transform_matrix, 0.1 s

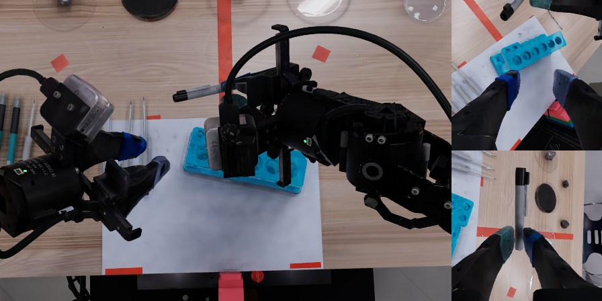R 292 -1 161, 43 62 -65, 81 5 58, 8. L 222 78 186, 30 -71 -64, -63 -65 42, 30. Camera 157 8 698, 13 -1 -99, -3 -100 0
right matrix: -0.399 0.810 0.430 0.292 0.779 0.052 0.624 -0.001 0.483 0.584 -0.652 0.161; gripper: 0.008
left matrix: 0.718 -0.626 0.303 0.222 -0.273 -0.654 -0.706 0.078 0.640 0.424 -0.641 0.186; gripper: 0.030

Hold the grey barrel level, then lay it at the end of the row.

right matrix: -0.543 0.725 0.424 0.291 0.737 0.170 0.654 -0.002 0.402 0.667 -0.627 0.168; gripper: 0.000
left matrix: 0.718 -0.626 0.303 0.222 -0.272 -0.654 -0.706 0.078 0.640 0.424 -0.640 0.186
